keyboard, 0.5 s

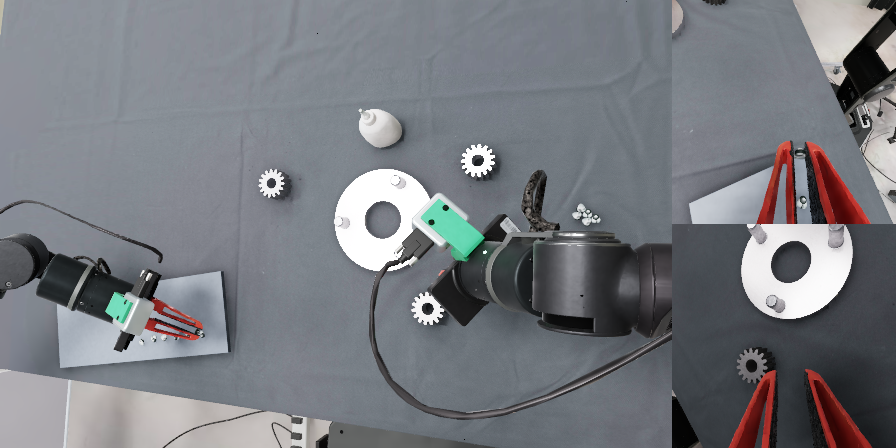R -97 615 3, -52 85 8, 63 32 71, 18. L -456 625 -76, 70 60 -39, -32 -23 -92, 8. Camera 703, -36 93 9, 93 36 0

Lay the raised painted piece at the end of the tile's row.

R> d125 f36 w44 i5 q34 l27 L> a131 f19 s29 i14 q16 j43 x8
